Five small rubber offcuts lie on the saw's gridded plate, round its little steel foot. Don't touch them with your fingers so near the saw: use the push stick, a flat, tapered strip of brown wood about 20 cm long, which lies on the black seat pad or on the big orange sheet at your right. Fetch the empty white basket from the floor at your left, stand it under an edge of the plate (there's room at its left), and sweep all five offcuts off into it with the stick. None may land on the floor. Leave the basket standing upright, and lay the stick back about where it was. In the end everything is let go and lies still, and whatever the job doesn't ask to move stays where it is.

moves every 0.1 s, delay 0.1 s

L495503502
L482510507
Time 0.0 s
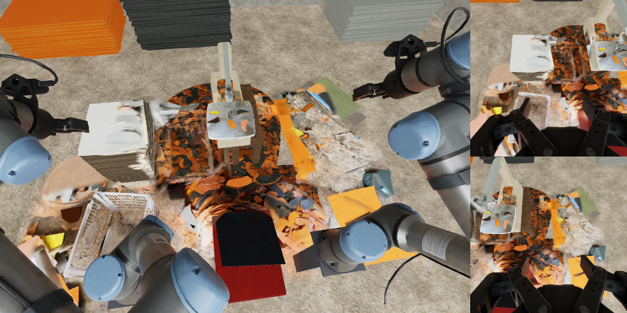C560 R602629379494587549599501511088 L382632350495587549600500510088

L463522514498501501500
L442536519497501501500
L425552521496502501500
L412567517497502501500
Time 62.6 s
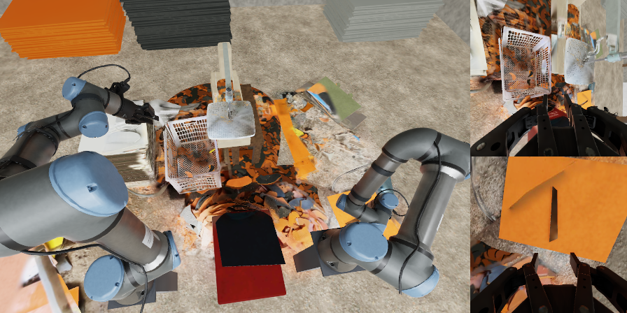C560 R678823339508600504546500411057 L416686404548583529584447511031

hold
hold
hold
hold
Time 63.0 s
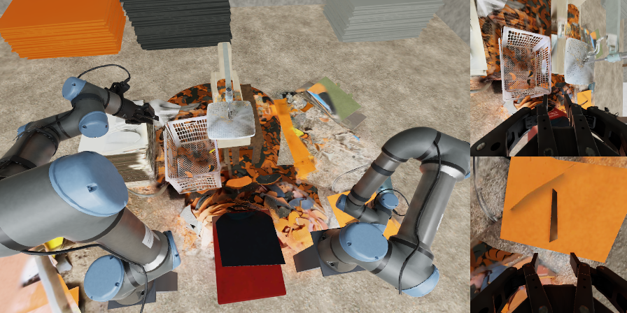C560 R678823339508600504546500411057 L416686404548583529584447511031

hold
hold
hold
hold
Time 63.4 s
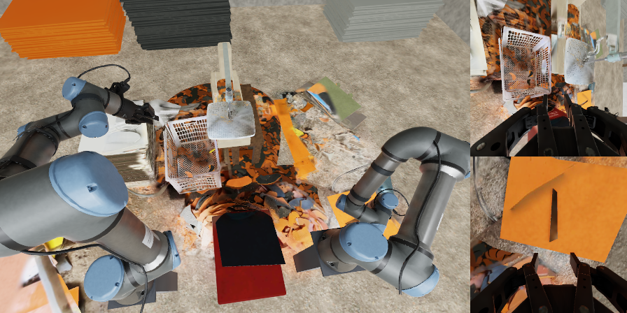C560 R678823339508600504546500411057 L416686404548583529584447511031

hold
hold
hold
hold
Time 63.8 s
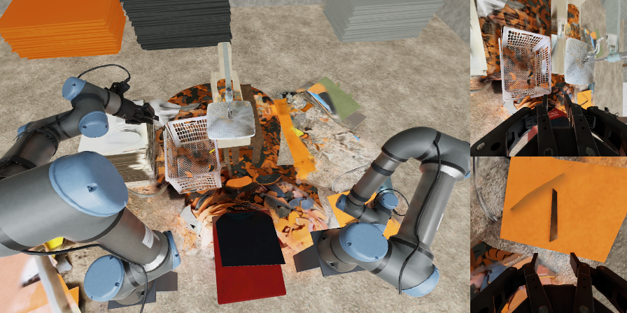C560 R678823339508600504546500411057 L416686404548583529584447511031

hold
hold
hold
hold
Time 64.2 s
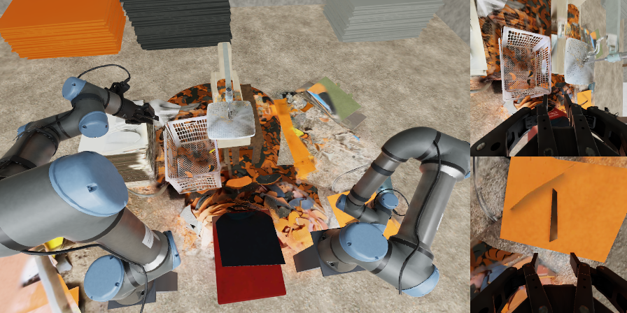C560 R678823339508600504546500411057 L416686404548583529584447511031

done
